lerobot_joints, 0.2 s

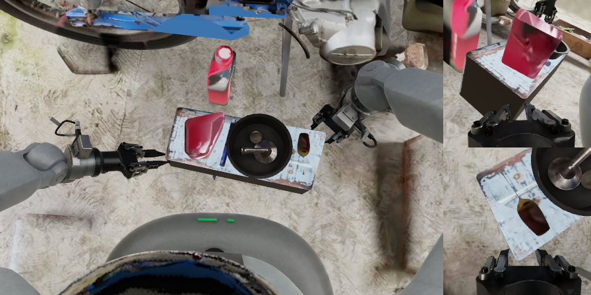R joints 23 55 -110 70 4 21 -31, 437 -242 114, -11 21 -97, 62 78 10, 43. L joints 24 -36 68 -69 -64 -21 36, 348 154 108, 22 -83 -52, -85 -42 32, 23. Camera 115 -12 1264, 23 2 -97, 7 -100 0
{"right_j1.pos": 23.1, "right_j2.pos": 55.0, "right_j3.pos": -109.5, "right_j4.pos": 70.2, "right_j5.pos": 3.9, "right_j6.pos": 21.4, "right_j7.pos": -30.5, "right_grip.pos": 44, "left_j1.pos": 24.0, "left_j2.pos": -35.6, "left_j3.pos": 67.7, "left_j4.pos": -68.5, "left_j5.pos": -64.0, "left_j6.pos": -21.3, "left_j7.pos": 36.0, "left_grip.pos": 24}

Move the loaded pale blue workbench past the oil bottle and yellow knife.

{"right_j1.pos": 23.2, "right_j2.pos": 56.0, "right_j3.pos": -107.9, "right_j4.pos": 71.3, "right_j5.pos": 5.5, "right_j6.pos": 22.4, "right_j7.pos": -30.2, "right_grip.pos": 39, "left_j1.pos": 23.5, "left_j2.pos": -36.2, "left_j3.pos": 66.8, "left_j4.pos": -69.3, "left_j5.pos": -64.8, "left_j6.pos": -22.9, "left_j7.pos": 37.6, "left_grip.pos": 19}
